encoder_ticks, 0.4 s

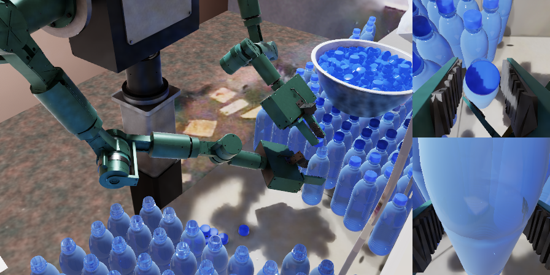R joints -76 108 62 -52 -65 7 58, 480 136 112, 68 65 -34, 69 -73 0, 58. L joints 62 94 -28 -96 25 97 -69, 459 141 229, 77 -3 -64, -4 -100 1, 31. Torso joints 237. Base. Camera 697 -692 873, -46 64 -62, 81 58 0
1188,3282,2759,1451,1305,2123,2712,58,2750,3116,1725,959,2335,3146,1259,31,237,0,0,2048

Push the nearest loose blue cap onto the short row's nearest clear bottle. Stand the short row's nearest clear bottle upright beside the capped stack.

1189,3280,2763,1452,1299,2119,2713,56,2772,3086,1772,1001,2419,3077,1190,20,237,0,0,2048
